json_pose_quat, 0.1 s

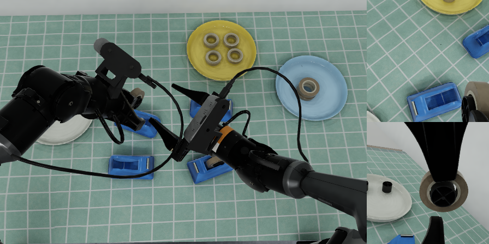R 278 4 205, 65 75 -14, 73 -57 38, 72. L 288 79 222, 40 -34 -85, -66 -76 -1, 12. Camera -1 0 858, 35 -3 -93, -3 -100 3
{"right": {"position": [0.278, 0.004, 0.205], "rotation": [0.148, -0.612, -0.440, -0.640], "gripper": 0.072}, "left": {"position": [0.288, 0.079, 0.222], "rotation": [0.093, 0.900, -0.337, 0.259], "gripper": 0.012}}

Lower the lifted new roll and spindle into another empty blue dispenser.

{"right": {"position": [0.284, -0.034, 0.186], "rotation": [0.093, -0.649, -0.466, -0.594]}, "left": {"position": [0.297, 0.063, 0.219], "rotation": [0.109, 0.880, -0.377, 0.266], "gripper": 0.000}}
